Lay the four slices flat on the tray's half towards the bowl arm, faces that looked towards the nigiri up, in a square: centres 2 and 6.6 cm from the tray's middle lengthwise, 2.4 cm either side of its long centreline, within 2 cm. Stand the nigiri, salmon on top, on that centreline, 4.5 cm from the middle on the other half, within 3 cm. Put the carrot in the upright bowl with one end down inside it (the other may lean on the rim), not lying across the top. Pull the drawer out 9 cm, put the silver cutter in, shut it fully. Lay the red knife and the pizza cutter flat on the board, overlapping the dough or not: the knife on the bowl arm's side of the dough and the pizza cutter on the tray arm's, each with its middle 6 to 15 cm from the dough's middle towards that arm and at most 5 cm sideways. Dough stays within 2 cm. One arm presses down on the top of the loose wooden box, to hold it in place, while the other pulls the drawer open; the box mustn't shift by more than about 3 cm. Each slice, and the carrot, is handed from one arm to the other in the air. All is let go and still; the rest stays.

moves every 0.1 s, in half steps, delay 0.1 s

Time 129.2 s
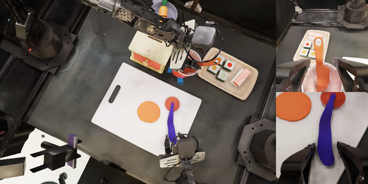C580 R532672239489568572599500515041 L553637299577560478532494595047

R510424462497500504518 L524518504495506504500
R512422470497500504510 L523518502497506504500
R514422480 L523518502
R518418487 L523520502
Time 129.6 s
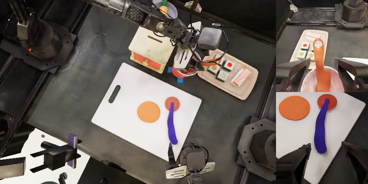C580 R536661234489568572599499515058 L557640299575561473536496593047

R518416491 L525518501
R516422492 L515510504
R516428492 L507504505
R508454494 L503498505
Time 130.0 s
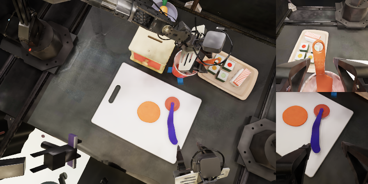C580 R540648233489568572599499515058 L560643298574561473536497593047

R499476494 L501498506
R493488495 L501498506500500500460
R491492495 L500498509498500501460
R491492495 L501498506500500500466
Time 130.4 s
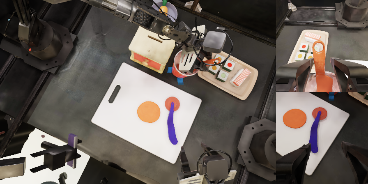C580 R541645233490568572599500515058 L560643298574561473536497593028

R491492495 L501498506500500500479
R494494496 L500498504499500498479
R496496497 L500498504499500498479
L500500504
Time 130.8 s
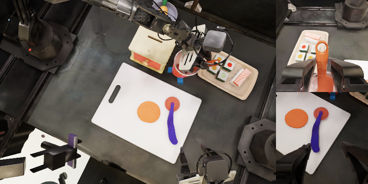C580 R540644232489569572599500515058 L560643298574561472537497593022

hold
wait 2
L498474501
L500444500
L502418499504500505490
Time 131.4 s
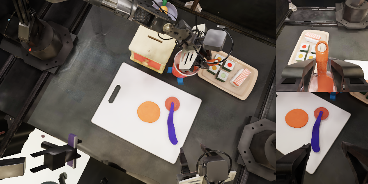C580 R540644232489569572599501515058 L560642299574562472536498593022

L505396502505500506490
L504390500509502509490
L503416496506502504490
L501416493509502509490
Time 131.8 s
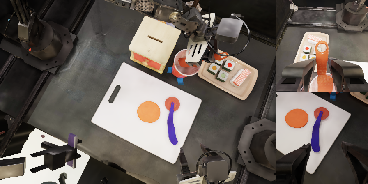C580 R540644232489569572599501515058 L561630300569567475536498593022

L497408486512504516490
L497424486512504514490
L484456459512510516490
L472474438515516517490
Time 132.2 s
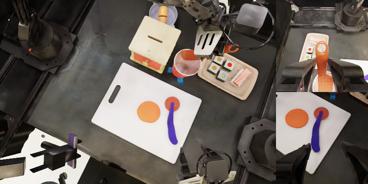C580 R540644232489569572599501515058 L560617299563575478538496593022

L467482429514518515490
L460494424512522512490
L455508426512524512490
L452516430515524513490
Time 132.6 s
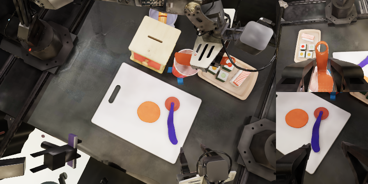C580 R540644232489569572599501515058 L554615289553582478548492587022

L447520433515526513490
L442526432517528512490
L445528442514524511490
L438530450515524513490
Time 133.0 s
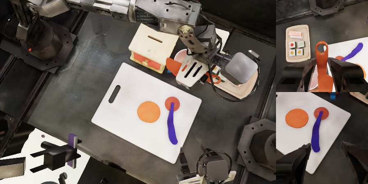C580 R540644232489569572599501515058 L546620279543588479561488578022

L435530454515526513490
L435522458514524511490
L434522461514526511490
L431526463514526511490
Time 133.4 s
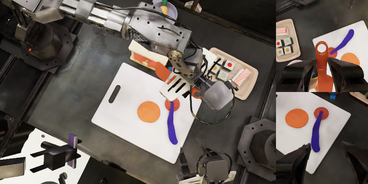C580 R540644232488569572599501515058 L536628272532593482573488567022

L430528467513526509490
L429530468513524509490
L429534473514526511490
L430536474514524511490
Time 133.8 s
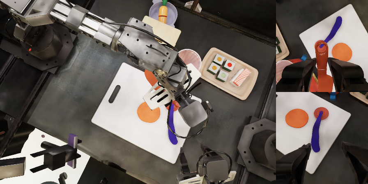C580 R540644232488569572599501515058 L525635268523596486583488555022

L429536477514524511490
L428538480514526511490
L428540480514526511490
L450524484508516507490
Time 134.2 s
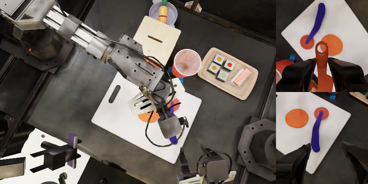C580 R540644232488569572599501515058 L513644265514599493591490541022

L451524486510516506490
L445532492511520508490
L434540488513524509490
L449528487509518505490
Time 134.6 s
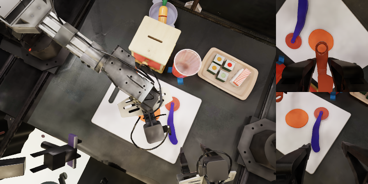C580 R540644232488569572599501515058 L504651264507600498595494530022

L448530490508518507490
L443536492511520508490
L434544492512522510490
L447532492510518506490
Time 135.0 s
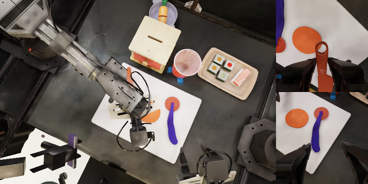C580 R540644232488569572599501515058 L495658263502600504598497520022

L459536493507514505490
L471540496506510504490
L476542496504508505490
L476544496505508506490
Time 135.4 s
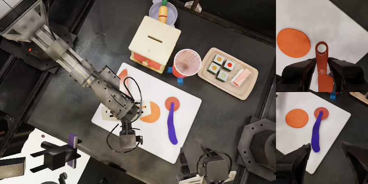C580 R540644232488569572599501515058 L490664262500600507599499512022

L480532496504506505490
L485528496
L489526496
L489528496
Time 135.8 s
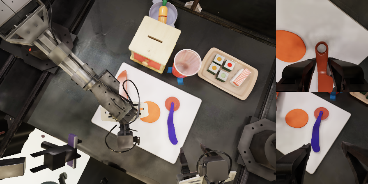C580 R540644232488569572599501515058 L488668262499600508599500510022

L488526499
L490526498
L490526498
L490524498
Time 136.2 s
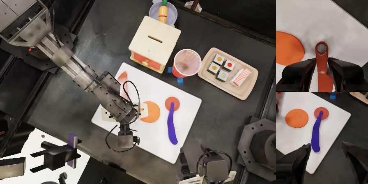C580 R540644232488569571599501515058 L488671262499600508600500510022

L488518499
L490512498
L488510499
L490510498
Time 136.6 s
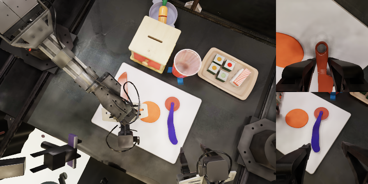C580 R540644232488569571599501515058 L488673262499600508600500510022

L490508498
L490508498
L492506497
L493504499
L496502502
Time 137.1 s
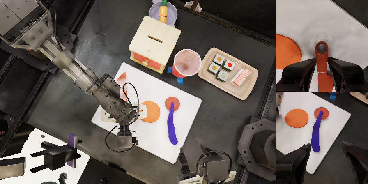C580 R540644232488569571599501515058 L487674262499600509600500509022

hold
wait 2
L500500500500500500515
L500500500500500500515
L500500500500500500512
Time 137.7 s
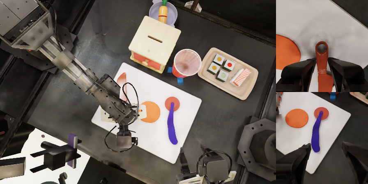C580 R540644232488569571599501515058 L487674262498600510600501509028

hold
hold
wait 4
L501478497
L501458497
